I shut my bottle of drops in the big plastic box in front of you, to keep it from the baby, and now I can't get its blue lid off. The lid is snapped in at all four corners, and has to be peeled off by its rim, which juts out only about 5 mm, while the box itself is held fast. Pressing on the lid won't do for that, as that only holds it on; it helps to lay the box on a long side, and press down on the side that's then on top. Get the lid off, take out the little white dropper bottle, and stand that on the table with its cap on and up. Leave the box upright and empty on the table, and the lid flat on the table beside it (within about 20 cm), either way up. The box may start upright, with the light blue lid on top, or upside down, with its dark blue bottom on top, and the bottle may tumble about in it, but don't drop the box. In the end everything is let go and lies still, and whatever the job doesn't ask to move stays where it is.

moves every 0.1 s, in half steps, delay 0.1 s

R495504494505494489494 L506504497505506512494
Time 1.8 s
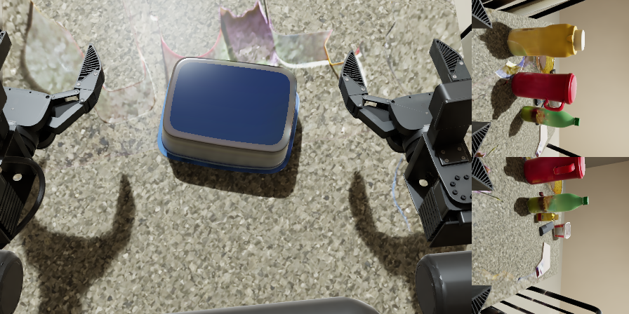C576 R555679335486530594599501514108e569666189 L446676337516527595599497484109e428667192

R491508489508490479494 L514510495512514521494
R482522480509482467485e585470484 L523524488515522533484e424472487
R476524476514478458487e599464488 L526530483518526540487e417468494
R475530472513476452481 L530532481520530544481
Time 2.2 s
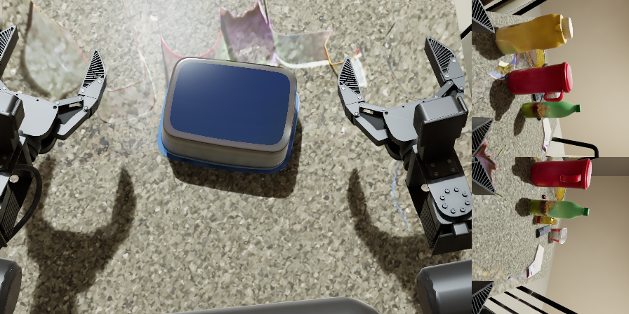C576 R554680333483525595596481522098e578663187 L448677336522520595595517474098e419664190

R471532471512476455486 L532534483520530544486
R475526472514476454481 L528532483518528544481
R475526474514476456486 L529530485520528544486
R475528474516476454480 L529526485522530544480
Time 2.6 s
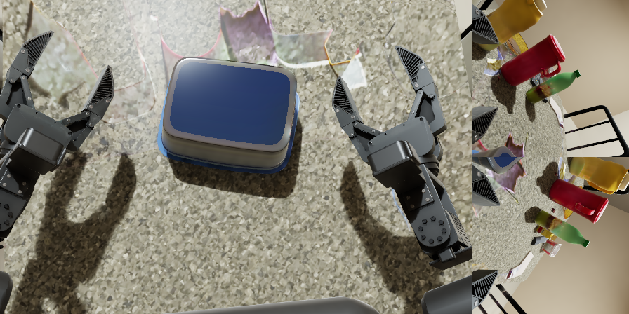C576 R549684328475521594579448532077e592656187 L454682333536514592577551462078e407658192

R475528472515476452486 L529528485523532546486
R475528472514476454481 L527526487523530546480
R477524474516476456486 L527524487522528544486
R477524474516476456481 L527524487522528544481
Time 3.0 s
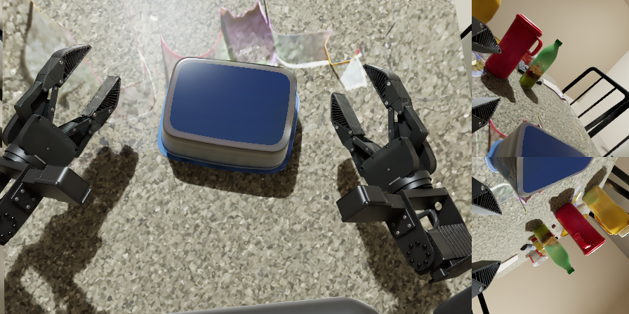C576 R544688323467520592551421535056e601651189 L460687330551514585546579460056e398654199

R477524474516478454486 L527524487522528544487
R478520476516478456481 L525522487522528542481
R478520476514478456486 L527520487522530542486
R482518482512480463485 L521518490518524536484
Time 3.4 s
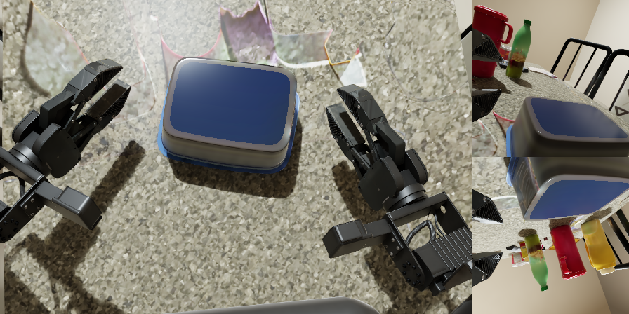C576 R540692318459522588516406530036e607647192 L465692326562519576510594468036e392651205

R484514483511484469490 L517514492515520531490
R491512489508490477491 L515510492512514521491
R491510491505492485494 L512506497510510515495
R495504494501496494500 L506504497503506508500
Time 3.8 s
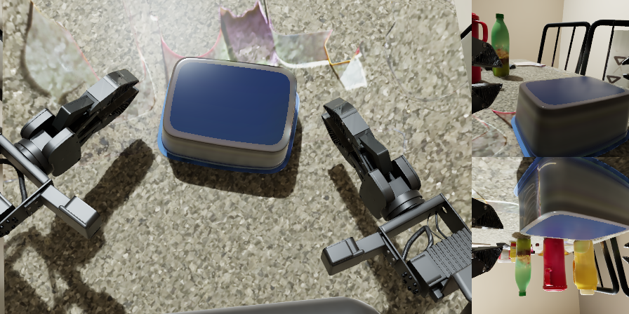C576 R537695315454524586493403524022e610644195 L469695325567524570487597479022e390649209

hold
hold
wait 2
R490526501 L510526499
R480550502 L518552498
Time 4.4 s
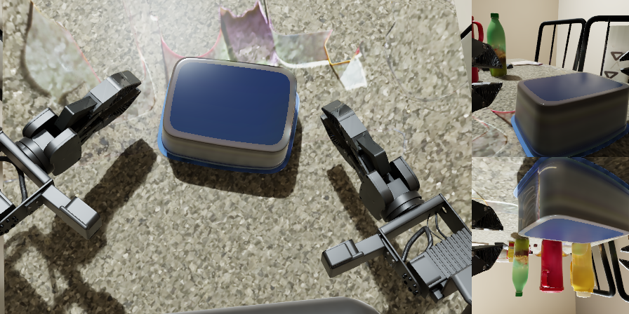C576 R537696315454525585491403523020e610645195 L469696325568525569485597480021e390649210

R474560503 L524562496
R474558505 L522560498
R474548505 L522550498
R476538504 L524542498
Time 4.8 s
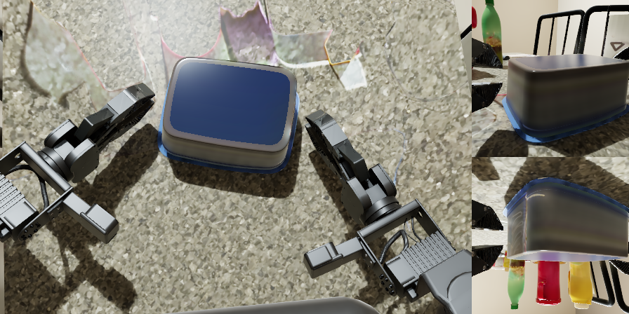C576 R532708315454525585491403524020e604651197 L473707324568525569485597480021e395654212

R476524504 L522526498
R476516504 L522516498
R474504499 L522506494502504498500
R471498493500496502500 L527500485500506496500
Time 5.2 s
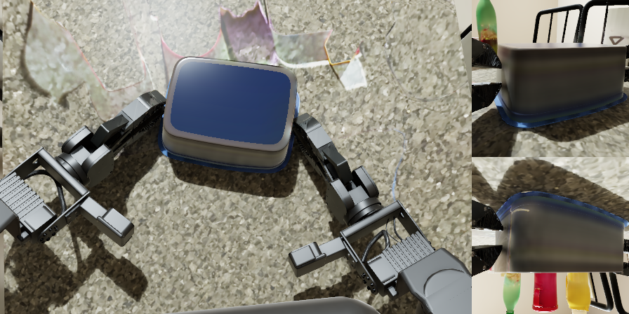C576 R528712316455525586491403524020e600655198 L477712324568525569485597480021e399657213

R471496489500494504500 L526500481498506498500
R471496487500492504500 L528500479498506496500
R471482487492492505500 L528486479492506497500
R473466489482492506500 L528472479484506498500
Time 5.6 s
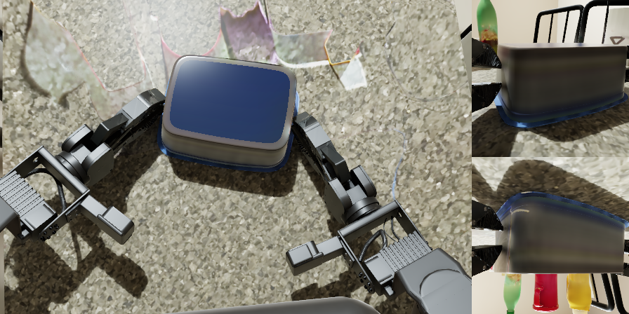C576 R528712316455526585491403525020e600655198 L476712325568526569485596478021e398657214

R475452492475492507500 L528458479474506499500
R478446496471492507500 L530452481468506497500
R478448498471492507500 L531454485468506497500
R478454500468492505500 L531460485468504497500
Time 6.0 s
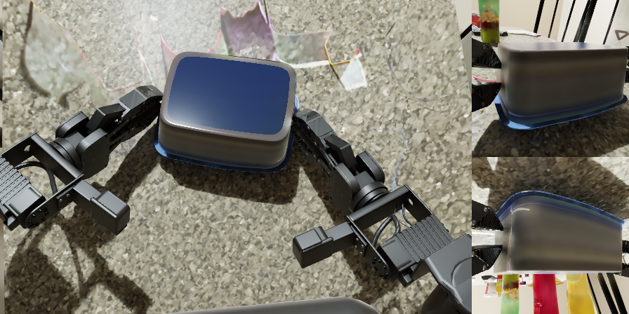C576 R528708316453543577492411545020e605651199 L476708324566542562483589458020e395654213

R478456502468492505500 L529460487470504497500
R478456504471494507500 L529460489470504497500
R478460504471494507500 L529462491470504497500
R478462506469492507500 L529464491470504497500
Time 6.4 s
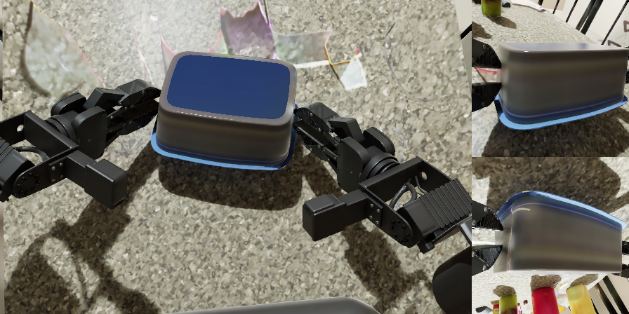C576 R528703316451561562493426567020e608650205 L476705323564558550483574435020e395654217

R479464508469492507500 L529466493468504497500
R479466510471494507500 L530466495467504495500
R481470510471494507500 L532470495469504495500
R481474508469494507500 L531476493468504497500
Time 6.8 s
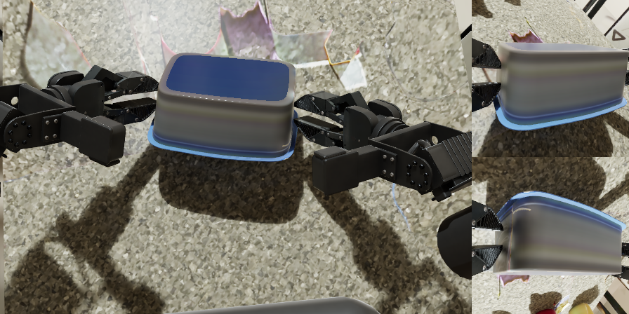C576 R528700317448574543493446584020e607651214 L476702323562570534483555418020e396654224

R481478508469494507500 L529478491468502497500
R479480508469494507500 L527480493468502497500
R478486506467494507500 L527486493466504497500
R479488508467494507500 L528486495466504497500
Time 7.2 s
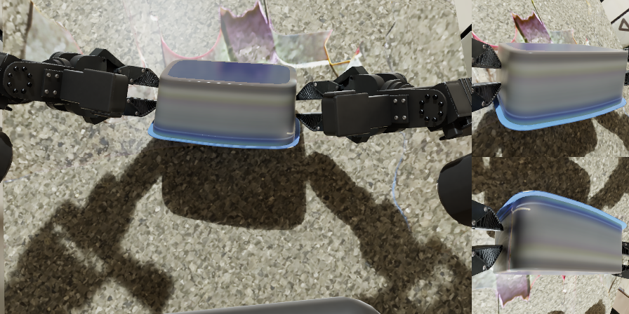C576 R528699318446581522493469595020e604652226 L476701322561578516484532407020e400655233

R479490508467494507500 L526488495468502497500
R479492508466494505500 L526490495468502497500
R478496506466494505500 L526494495466502497500
R478498506467494507500 L526496495466502497500
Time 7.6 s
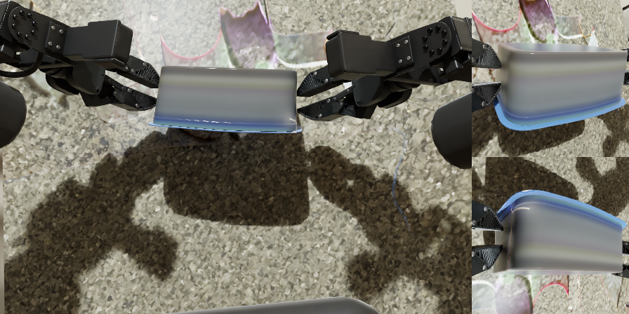C576 R528699319445583500492495600020e599652240 L476701322559580496485506401020e405654244

R478500504467494507500 L526498495466502499500
R476502504467494507500 L524498496466502499500e524472562
R476504504467494507500e476470567 L524500498466502497500e520468560
R474504505469494507500e476464567 L520500498468502499500
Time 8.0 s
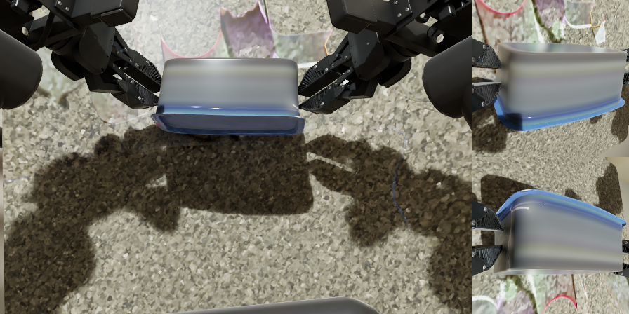C576 R528701320443579478491520597020e593649251 L476702321558578476487480403020e410650255

R480506504476492504500 L526504497476502498500
R478506502482494506500 L526504497483502496500
R476502498489496507500 L524502496489502495500e507478525
R476502498495496507500e498480520 L524500496493504495500e498476522
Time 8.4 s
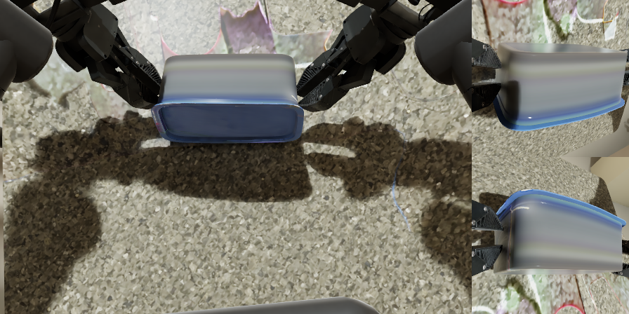C576 R529704321442574465489536593020e590644260 L477705321558573465489464407020e415646262

R472502497497494506500e500478520 L518502496496506498500
R480498496498494504500 L524500496498504496500
R478498496500496504500 L525500493499504494500
R476500496501496506500 L523502494499504494500
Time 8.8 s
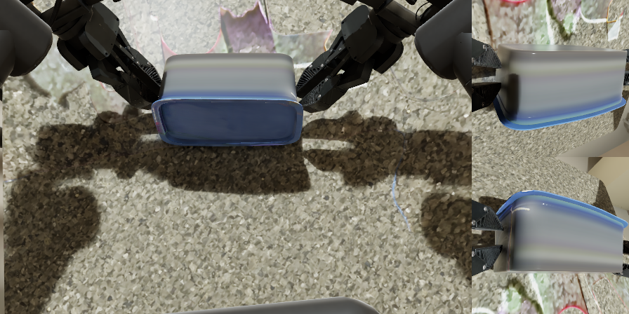C576 R528706321442572463489539592020e590642263 L476706321557573462489461409020e414643265

R476498496501496506500e499492508 L523500494e499492508
R476496496501496506500e501492508 L525496493e497490506
R477494494500494504500 L523494494
R477494494500496504500 L523494494
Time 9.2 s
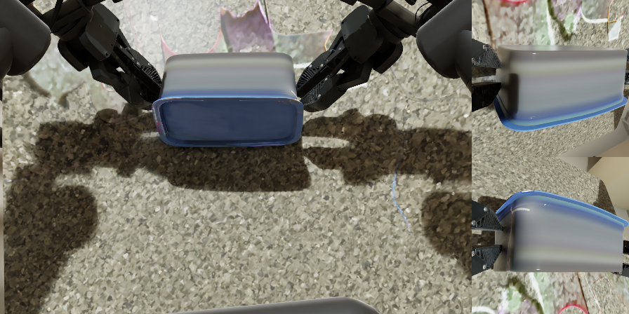C576 R528707321442572463489538592019e590641264 L476707322558572462489461409020e414642266

R475494494501496506500 L523494494
R475494494501496506500 L523494494
R475494494501496506500 L523494494
R475494494 L523494494
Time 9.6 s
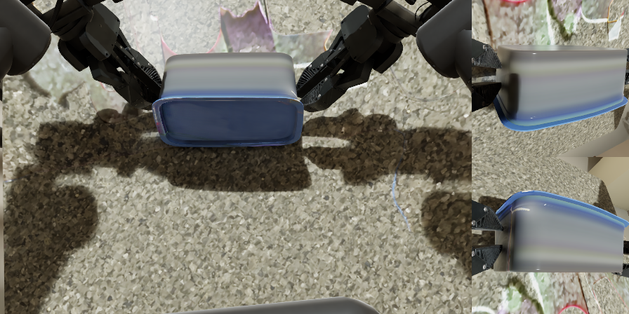C576 R528707321442572462488538592019e590640264 L476707322558572462489461409020e414642266

R488496497500498502500 L512498497502502498500
R500500500500500500500 L502502500500500500500
R508500499 L480490500500498500506
R514500501 L458480500498494498506
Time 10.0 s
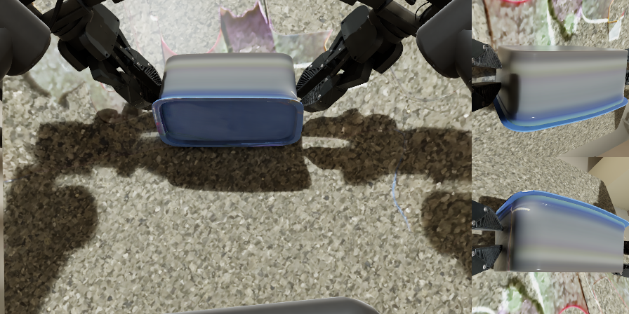C576 R528707321442572462488538592019e591640264 L476707321558572462489461409020e412641266

R522496500e524482500 L456456504496486498526e449472489
R526492499502502502500e530478497 L470440503496480498523e447468489
R522494504 L484452502500488502516
R514480503506504501505 L502460504498488500526
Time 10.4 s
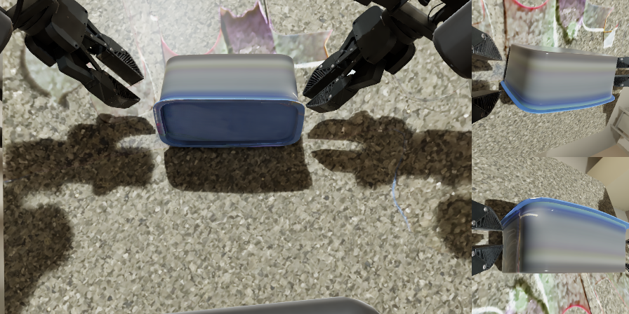C576 R532706321441572463488538592019e595638263 L469698322562571466497458409043e405637264

R508464503508506503505 L517454508496482496522
R514458503511508505507 L540458518496478496537
R512458503511508505500 L560472522496480498527e518496518
R510474501506506503500e529482487 L552484513498488498517e518496516
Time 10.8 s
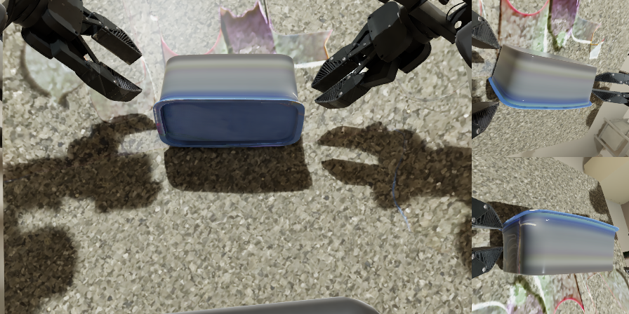C576 R535699321438572470492532594025e601636259 L473691324567569472510455411076e403636264

R506476501506504503500e525482489 L546484514498488498525
R508472499506504501500 L558482518496482498520
R506470501506504503500 L562480516496486496515
R499476494506506503500 L560480516496484496508
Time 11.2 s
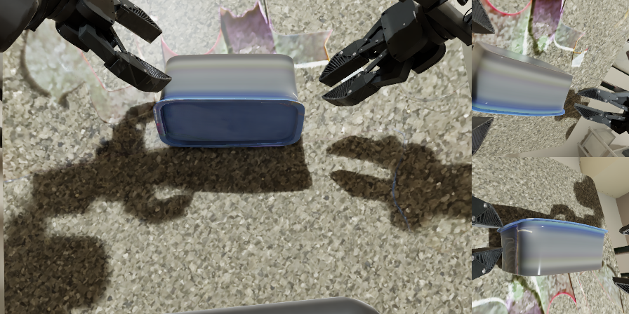C576 R536694321435572475494528596027e606633256 L484688327570568478519453414103e409637267

R493478487508506503500 L562480522496480498500
R488478481508504503500 L572476519496482496500
R488478481506506503500 L574488513494480497500
R488478481506506503500 L571500509494478497500
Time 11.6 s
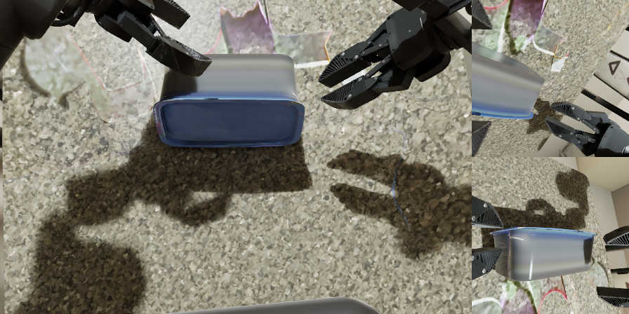C576 R534689318432571481498523597027e611631251 L497685332573567486530450419107e418639270

R490480483506504503500 L567506503494480497500
R495488490 L538502500496490496500
R497490494502502502500 L526510495498492496500
R495490494504504502500 L524520498498488498500
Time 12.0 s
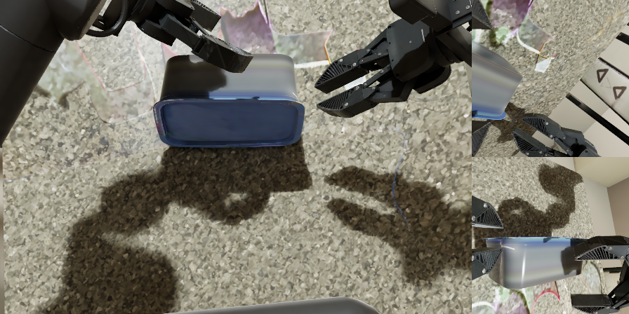C576 R532686315430570485500520598027e614630247 L508686333575565492538447424107e427644270

R495490494 L529522489496490498500e515516490
R495492494502502502500 L522516494498494498500e508508495
R498492496 L512512499498494500500
R500494496502502500500 L514512499498494500500
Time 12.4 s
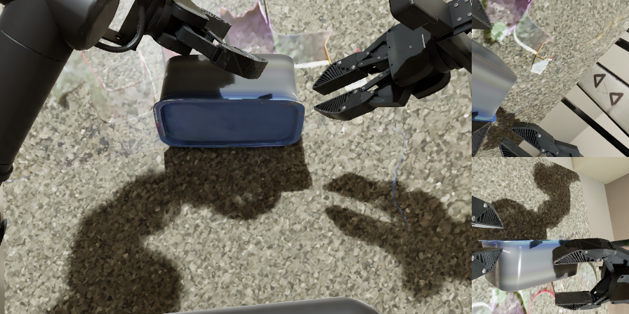C576 R531684314429570487501519598027e615630246 L512690332576565495542445428107e430647268

R498494498 L514510497
R498494498502502502500 L510510497498496498500
R498494500 L510510497498494500500e496502496
R498494498 L510510497e494500499
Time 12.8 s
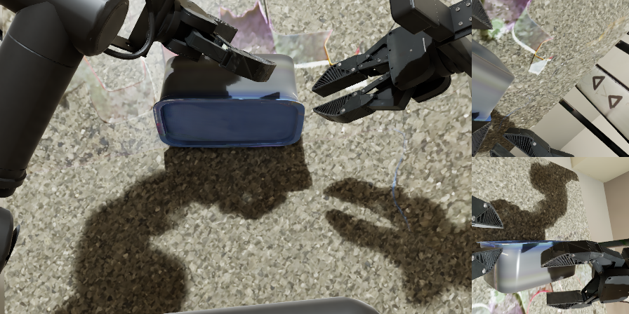C576 R531683313429569489502518598027e616629244 L515691331577564497544444429107e432649267

R498496500 L502506502
hold
hold
hold
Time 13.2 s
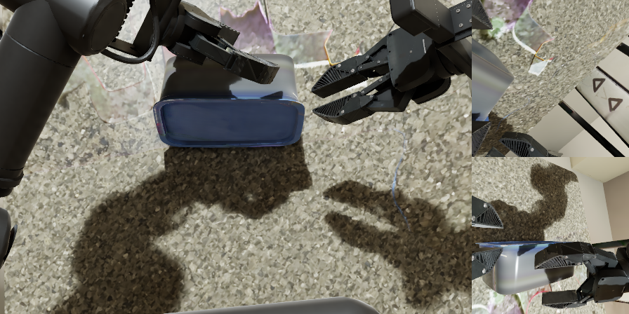C576 R531683313429569489502518598027e616629244 L516692331576565498545444430107e431649267

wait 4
R492510503502500502500 L498512502500498498500
R484518504 L498524502
R480522500500498504500 L496534498498496500500
R480522498 L496534500
R486520497 L494532499498496502500e484500498
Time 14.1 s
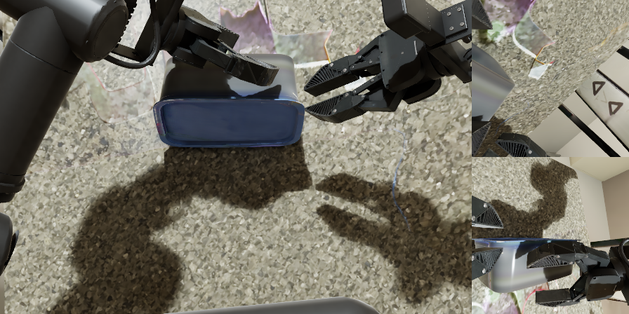C576 R528686314427568490502516599027e615631244 L516697332577564499546444431107e431650266

R488512497 L491528495e480496500
R492510497 L486522497498498504500
R494508497 L488520497499498506500
R494506497 L485524493497498506500
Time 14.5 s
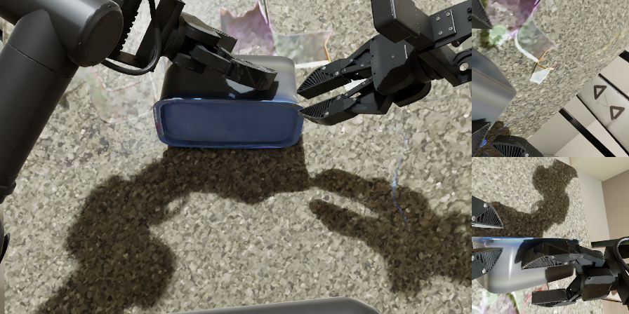C576 R526688314427568490501516599027e614633245 L516700332577564500547444431109e429650266

R492506497 L483528492497498508500
R492508497 L481532492497498508500e484492504
R492508497 L479536490495498509500e482490504
R494506497 L475538490495498511500
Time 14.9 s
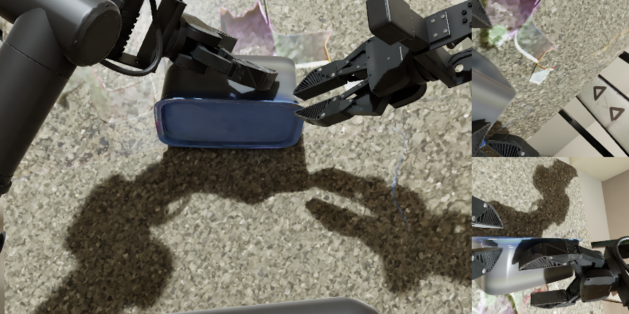C576 R525689314427568490501516599027e613633245 L516700332577564501547445432109e428649266

R498504496500500500473 L479536492497498510500
R498504496500500500473 L479536492497498510500
R498502496500500500482 L477536492497498510500
R496502500500500500495 L479536488495500509500
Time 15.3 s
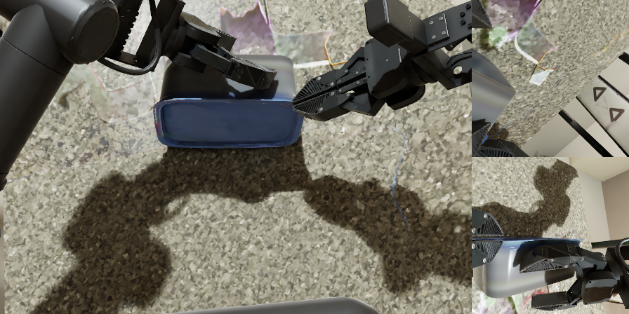C576 R525689313427568490501516599004e613633245 L515700332576565501548445432109e427648267

R498504500 L481536488495500509500
R498504500 L481536488495498509500
R498504500 L481536488495498509500
R498504500 L481536488495498509500
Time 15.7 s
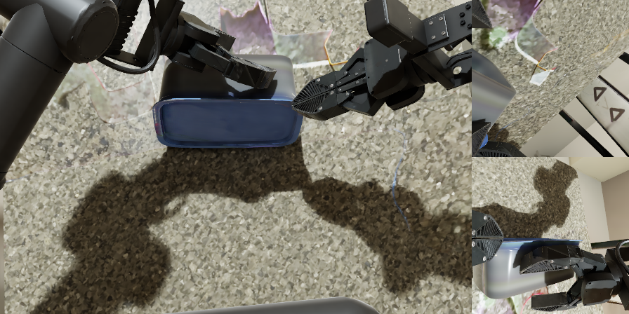C576 R525689313427568490501516599002e614633245 L515700332576565501548445431109e427648267

R498504500 L481536488495498509500
R498504500 L481536488495498509500
R498504500 L481536488495498509500
R498504500 L481536488495498509500
R498504500 L481536488495498509500
R498504500 L481536488495498509500
R498504500 L481536488495498509500
R498504500 L481536488495498509500
R498504496504500500499 L481538486495498511500
R497502492508500499499 L479542486495498511500
R499502486512500499499 L479542486495498511500
R498502480514500501499 L479542486495498511500
R497502468516500500498 L479542486495498511500e486494501
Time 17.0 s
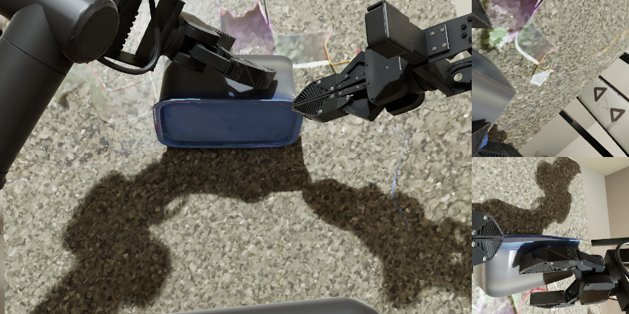C576 R525689313427569496503508600003e616632241 L515700332576565501548445432109e427648267

R496502460518498500498 L477542488495498511500e484492502
R493502450524496500498 L471542493497498512500
R492506442528496501497 L470542497497498512500
R496512444532498501497 L475538492497498510500
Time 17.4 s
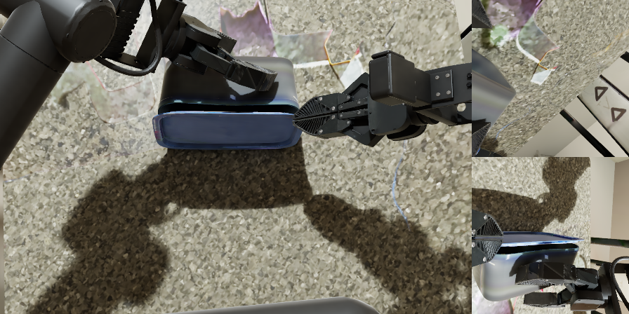C576 R525689308427568509503490599003e622627233 L515700332576565500548445432109e426647267

R498516442534500499497 L477538490497498510500
R515518452521496512497 L479538488495498511500
R531518465509490525497 L479540488495498511500e488494501
R544516494497492530498 L479540488495498509500e486494501
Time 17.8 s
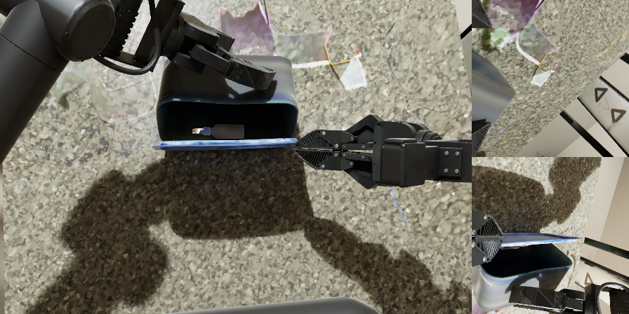C576 R526690299423560521502470595003e627619224 L515700332576565501548445432109e425646268

R543512508487492531498 L477538490497500510500
R537508525481496528498 L477538492497498510500
R532506535476498524499 L477538492497498510500
R516500541473498513499 L477538492497498510500
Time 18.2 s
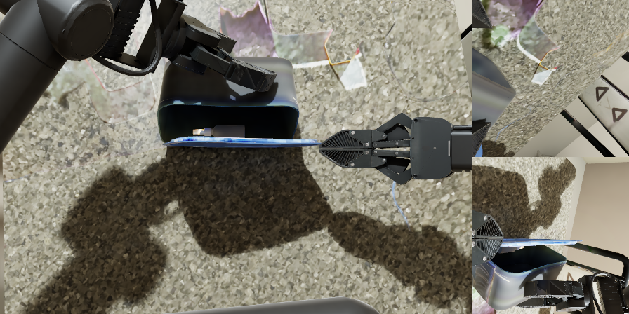C576 R534691301410543511503481598002e624626224 L515701331576565500548444432109e424645268

R504498544470500503499 L475538492497498510500
R498494542470500501499 L475536494497498510500
R498496540470500501499 L475534494497498510500
R495492513490500499499 L477534494497498508500e488494501
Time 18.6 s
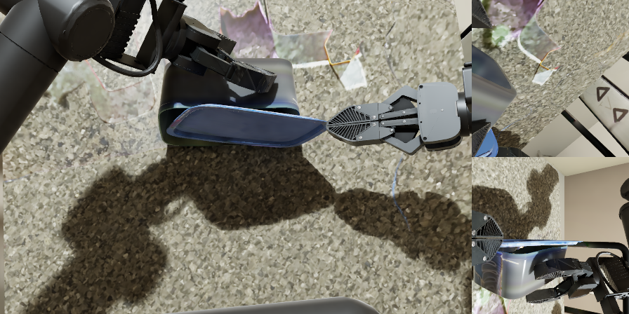C576 R535692308409541500502504600002e620632229 L515701331576565500548445432109e424645268

R495486486510500495499 L477534494497498508500e486492501
R492488465519500490499 L475534494497498510500
R490488457521498488499e529460463 L477534494497498510500
R488490457517498490499e523464470 L477534494497498510500
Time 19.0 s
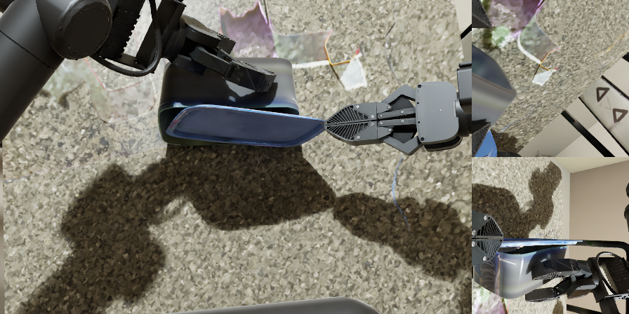C576 R534690306411546504503497600002e622628228 L515701331576565500548444432109e423644269

R491494469512500495499 L477534492497498508500
R491498475509500493499 L477534492497498508500
R490498479509500493499 L477534494497498508500
R490498479509498493499 L479534492497498508500
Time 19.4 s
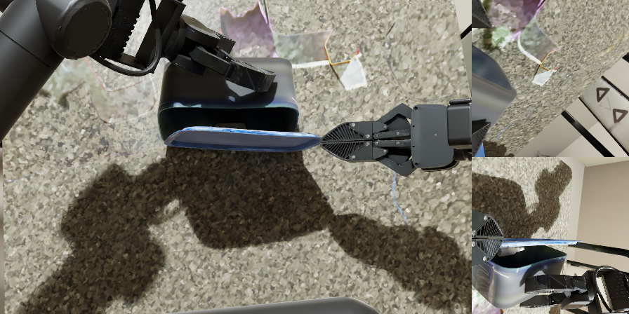C576 R533688301414550510503487599002e626622224 L515701331576565500548444432109e423644269

R492500481508500495499 L479534492497498510500
R492498483508500495499 L477534492497498510500
R492500483507500493499 L477534492497498508500
R490498485508500495499 L477534492497498508500
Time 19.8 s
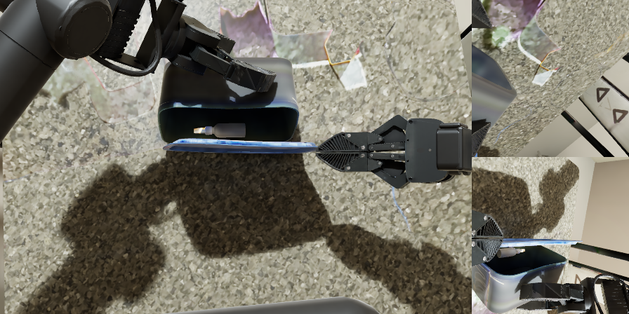C576 R531688298416553513503480598002e628617223 L515701331576565500548445432109e423643269

R495500488 L477534492497498508500e490496499
R497500492 L479534492497498508500e490496499
L477534494497498510500
L477534494497498510500
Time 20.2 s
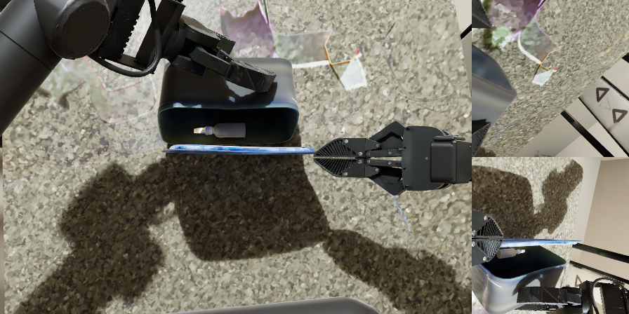C576 R531688296417554515503478597002e628615223 L515701331576565500548444432109e422643270

L477534494497498510500
L479534492497498508500
L479534492497498508500
L477534492497498508500
L477534492497498508500
R492504481515502492499 L490516497498498504500
R484506463529504485499 L500500500500498500500
R478512444531504485499 L500476500506500499500
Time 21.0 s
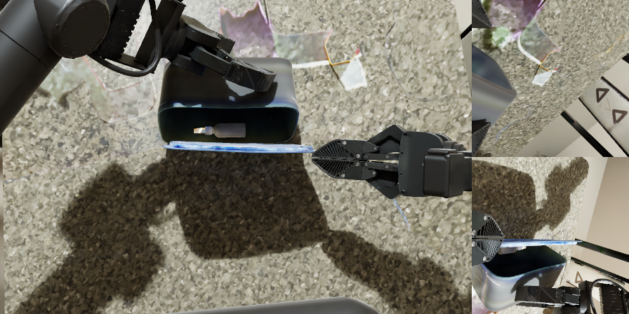C576 R530688295419555521504469595002e629612222 L515701332576565501548445432109e422643269

R480516444531504487499 L498454500510500497500
R480520442529504487499 L498444504523502492487
R480522444531506487499 L499450508533502491487
R493510454531502489499 L498460502535504492480
